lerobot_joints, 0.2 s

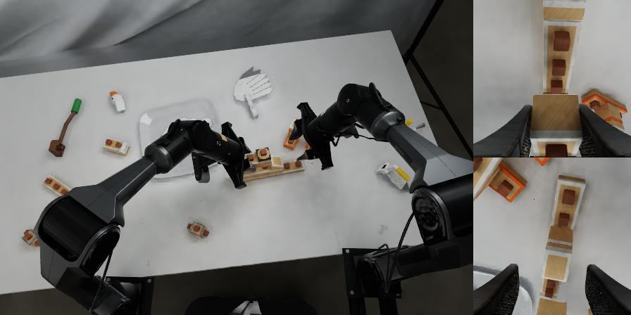R joints 9 95 -62 26 59 75, 298 -165 127, 4 40 -92, -98 -17 -12, 51. L joints -33 108 -75 -32 44 -116, 282 -36 118, 5 -50 -86, 100 10 0, 31. Camera -20 -13 840, 40 1 -92, -11 -99 -6
{"right_j1.pos": 9.1, "right_j2.pos": 95.1, "right_j3.pos": -61.7, "right_j4.pos": 26.3, "right_j5.pos": 58.8, "right_j6.pos": 74.9, "right_grip.pos": 51, "left_j1.pos": -32.6, "left_j2.pos": 108.0, "left_j3.pos": -74.5, "left_j4.pos": -31.5, "left_j5.pos": 44.4, "left_j6.pos": -115.7, "left_grip.pos": 31}

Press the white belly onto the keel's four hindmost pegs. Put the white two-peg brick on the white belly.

{"right_j1.pos": 9.1, "right_j2.pos": 95.1, "right_j3.pos": -61.7, "right_j4.pos": 26.3, "right_j5.pos": 58.8, "right_j6.pos": 74.9, "right_grip.pos": 52, "left_j1.pos": -32.4, "left_j2.pos": 108.8, "left_j3.pos": -74.1, "left_j4.pos": -32.3, "left_j5.pos": 43.8, "left_j6.pos": -113.9, "left_grip.pos": 0}
